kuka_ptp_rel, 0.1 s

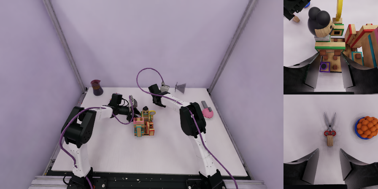R joints 27 136 112 -31 38 41, 539 -122 60, 68 -33 -65, -44 -90 1, 48. L joints -17 111 66 4 62 38, 383 45 99, 6 -96 -29, -100 -6 0, 44. Camera -126 16 825, 70 2 -71, 2 -100 -1

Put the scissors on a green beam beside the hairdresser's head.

R: PTP_REL {A1 -0.11, A2 0.21, A3 -0.51, A4 1.20, A5 -0.13, A6 -0.42}
R: GRIP(38.4)
L: GRIP(0.0)
